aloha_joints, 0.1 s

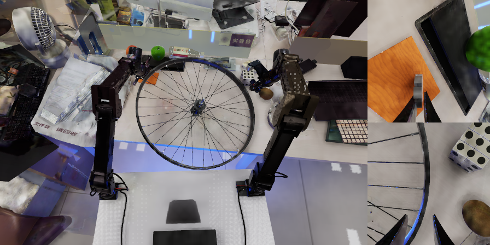R joints -14 114 99 -62 -20 -42, 431 -347 113, 26 29 -92, 52 -85 -12, 32. L joints -10 144 125 -35 4 -63, 612 178 36, 54 -17 -83, 63 -56 53, 8. Camera -162 -8 896, 47 0 -88, -3 -100 -1
[-0.167, 2.514, 2.176, -0.602, 0.073, -1.107, 0.09, -0.250, 1.982, 1.727, -1.081, -0.350, -0.728, 0.36]

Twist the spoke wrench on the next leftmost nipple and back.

[-0.168, 2.512, 2.167, -0.598, 0.076, -1.103, 0.00, -0.250, 1.977, 1.722, -1.087, -0.360, -0.733, 0.36]
